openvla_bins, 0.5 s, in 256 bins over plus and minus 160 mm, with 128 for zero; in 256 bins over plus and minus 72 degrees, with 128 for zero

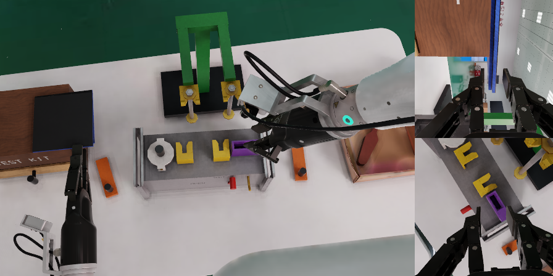R 88 -1 757, -39 14 91, 42 -85 31, 33. L -276 31 866, -10 -94 34, -1 -34 -94, 25. Camera 980, 0 -34 -94

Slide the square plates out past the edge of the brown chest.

128 128 128 128 128 128 85 128 126 129 128 128 128 0
